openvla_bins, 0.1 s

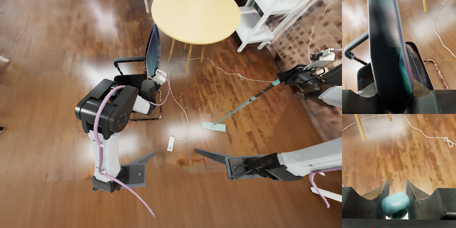R 642 -232 553, 3 -80 60, 100 2 -3, 22. L -117 -223 628, 8 -87 49, 84 32 43, 17. Camera 1452, 2 -28 -96

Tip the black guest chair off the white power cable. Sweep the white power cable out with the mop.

127 127 127 129 128 128 0 128 128 128 128 128 128 0
